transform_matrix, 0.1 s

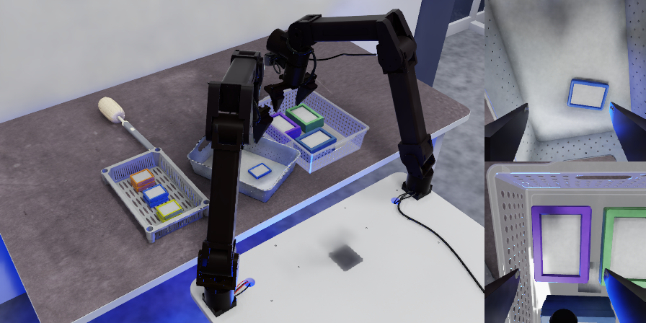R 386 -177 103, 12 9 -99, 0 -100 -9, 76. L 308 19 94, 0 1 -100, 22 -98 -1, 74. Camera -592 658 955, 63 -44 -64, -57 -82 0
right matrix: 0.993 0.001 0.121 0.386 -0.009 -0.996 0.088 -0.177 0.121 -0.088 -0.989 0.103; gripper: 0.076
left matrix: 0.975 0.220 -0.002 0.308 0.220 -0.975 0.013 0.019 0.001 -0.013 -1.000 0.094; gripper: 0.074

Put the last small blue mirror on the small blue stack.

right matrix: 0.993 0.002 0.122 0.386 -0.009 -0.996 0.088 -0.177 0.122 -0.088 -0.989 0.103
left matrix: 0.998 0.063 -0.006 0.292 0.063 -0.998 0.006 -0.013 -0.006 -0.007 -1.000 0.097; gripper: 0.075
